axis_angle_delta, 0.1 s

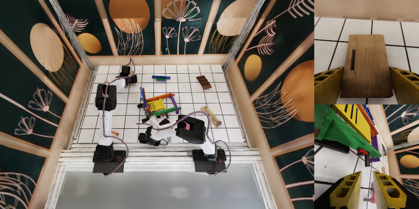R 207 -42 70, 85 -34 -41, 16 -57 81, 22. L 611 241 26, 70 6 -72, 8 -100 0, 83. Camera -182 3 951, 51 1 -86, -1 -100 -1

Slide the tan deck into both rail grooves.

right position: 0.0 0.0 0.0; gripper: 2.2
left position: 0.0 0.0 2.7; rotation: -0.27 -0.96 0.02 0.7; gripper: 4.2
